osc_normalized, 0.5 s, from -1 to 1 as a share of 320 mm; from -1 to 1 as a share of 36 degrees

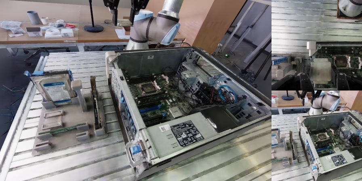R 323 -182 311, -14 -1 -99, -4 100 -1, 44. Camera 687 -272 416, -64 29 -72, 29 95 12

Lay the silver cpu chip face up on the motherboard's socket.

[0.074, 0.188, -0.473, 0.000, 0.000, 0.000, 0.92]
